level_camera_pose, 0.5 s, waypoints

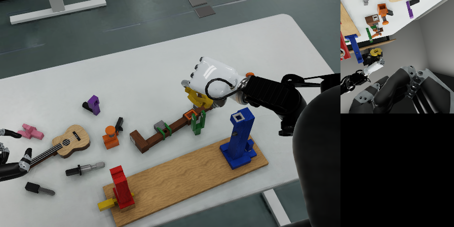R 73 697 550, -31 95 10, -81 -32 50, 75, tips -47 107 182, -45 196 193, -52 124 145, -72 130 134, -91 136 124. L -299 644 383, 69 15 71, -66 -28 70, 29, tips 51 111 185, 55 177 196, 55 125 144, 76 130 135, 96 133 126. Camera 858, 0 82 58, 100 0 0
R518674387469595510419468550075t500500500i500500500m500500500r500500500l500500500 L425661346569515571434472570029t500500500i500500500m500500500r500500500l500500500

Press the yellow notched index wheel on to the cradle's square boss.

R510694361491596526400491501030 L425661346569515571434472570034i500499500
